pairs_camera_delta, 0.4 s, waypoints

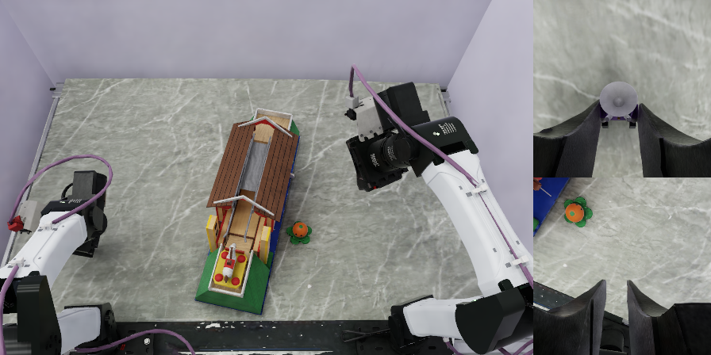R 191 7 862, -25 12 96, 89 -36 28, 19. L -413 142 978, -61 25 75, 7 -93 37, 33. Camera 974, 3 -52 -85

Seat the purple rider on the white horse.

R: position x=+0 y=+0 z=+0 rotation rx=+0.1 ry=-0.1 rz=+0.0 grip=+1 | L: position x=-12 y=-26 z=-6 rotation rx=+1.5 ry=-13.6 rz=+20.4 grip=-33
